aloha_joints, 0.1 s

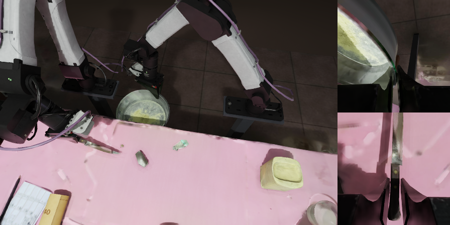R joints 3 78 43 -46 -27 -81, 228 -252 59, 11 46 -88, 99 -9 7, 17. L joints -105 136 86 -40 -13 3, -58 -64 -70, 23 -6 -97, -93 29 -23, 6. Camera 409 71 637, -48 -8 -87, -17 99 0
[-1.833, 2.370, 1.496, -0.700, -0.232, 0.044, 0.06, 0.060, 1.361, 0.748, -0.808, -0.472, -1.406, 0.20]

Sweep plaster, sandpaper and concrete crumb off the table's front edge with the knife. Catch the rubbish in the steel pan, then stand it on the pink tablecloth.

[-1.828, 2.377, 1.531, -0.725, -0.301, 0.060, 0.00, 0.060, 1.361, 0.748, -0.808, -0.472, -1.406, 0.00]
